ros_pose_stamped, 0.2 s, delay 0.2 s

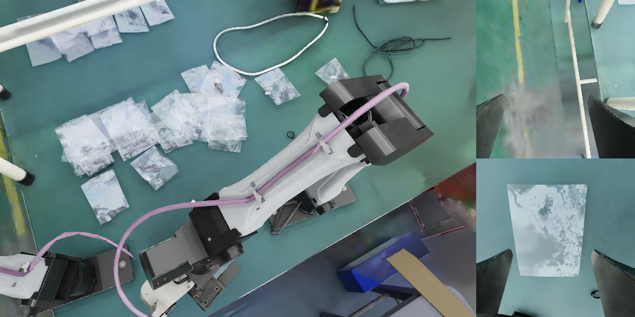R -51 3 43, -15 29 -95, 88 48 1, 86. L 276 534 320, 84 2 -54, 1 -100 -2, 87. Camera -113 -37 709, 36 -14 -92, -33 -94 1
right_pose: {position: {x: -0.0507, y: 0.0028, z: 0.0429}, orientation: {x: -0.501, y: -0.850, z: -0.087, w: 0.141}}
right_gripper: {position: 0.0857}
left_pose: {position: {x: 0.2758, y: 0.5341, z: 0.3200}, orientation: {x: -0.879, y: -0.001, z: -0.477, w: 0.010}}
left_gripper: {position: 0.0870}

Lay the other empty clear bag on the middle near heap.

right_pose: {position: {x: -0.0536, y: 0.0033, z: 0.0429}, orientation: {x: -0.500, y: -0.849, z: -0.083, w: 0.147}}
right_gripper: {position: 0.0870}
left_pose: {position: {x: 0.2759, y: 0.5342, z: 0.3202}, orientation: {x: -0.879, y: 0.000, z: -0.477, w: 0.010}}
